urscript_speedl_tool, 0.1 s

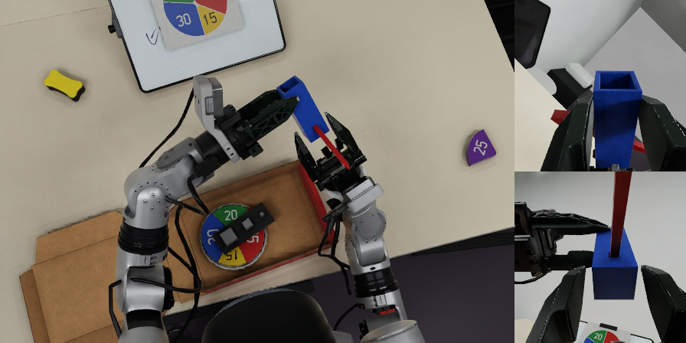R 77 669 275, -49 -70 52, 83 -19 53, 44. L 38 629 301, 83 -17 54, 29 -69 -66, 30. Camera 929, 0 95 31, 100 0 0

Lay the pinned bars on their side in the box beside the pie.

speedl(in_tool([0.000, -0.001, -0.137, 0.03, -0.02, -0.01]), a=5) # right
rq_move(117) # right
speedl(in_tool([0.006, 0.009, 0.003, -0.03, 0.02, 0.05]), a=5) # left
rq_move(192) # left
